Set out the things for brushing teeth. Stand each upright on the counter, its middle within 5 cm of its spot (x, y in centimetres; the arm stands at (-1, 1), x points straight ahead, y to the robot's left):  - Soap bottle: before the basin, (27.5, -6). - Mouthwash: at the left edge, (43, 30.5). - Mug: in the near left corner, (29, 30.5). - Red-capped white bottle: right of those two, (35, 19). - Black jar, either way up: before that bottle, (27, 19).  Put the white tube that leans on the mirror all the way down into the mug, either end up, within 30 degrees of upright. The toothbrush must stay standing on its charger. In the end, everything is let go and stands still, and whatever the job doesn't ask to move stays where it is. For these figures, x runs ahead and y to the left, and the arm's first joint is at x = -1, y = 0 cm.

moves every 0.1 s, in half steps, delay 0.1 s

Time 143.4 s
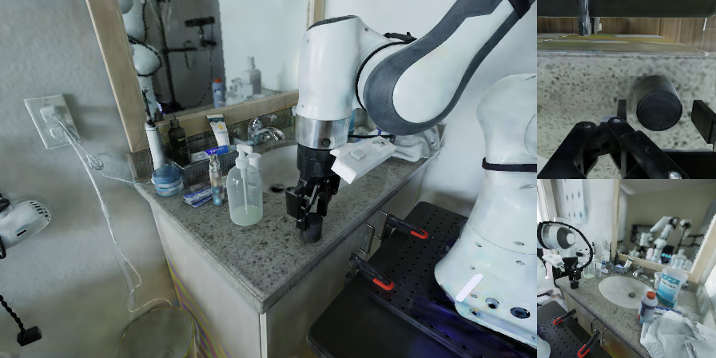C530 R519588354499600500428499430063e613450342

R498414502
R493404506
R489402507
R481406508
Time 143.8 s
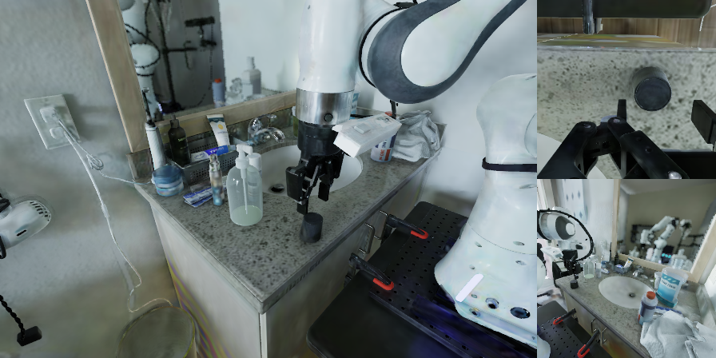C530 R519577355499600499428499430063e622452343

R474408512
R466414514
R458418516
R451426517499502496500
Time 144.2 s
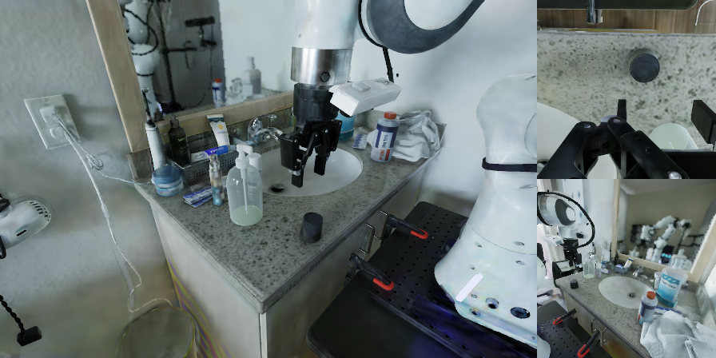C530 R516563357498600500428498430063e628454343

R443430519
R435440521499504494500
R427446523499504494500
R421456524498504492500
